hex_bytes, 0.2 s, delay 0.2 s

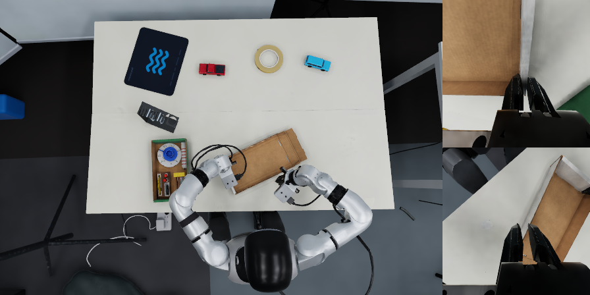R 212 1148 -6, -36 92 -14, -75 -20 63, 13. L 0 1202 60, 1 100 1, -90 1 -43, 9. Camera 1222, 0 99 11, 100 0 0

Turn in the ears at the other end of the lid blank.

8856FF7FC74274D687D8478D7D680A80B8189AFFFF
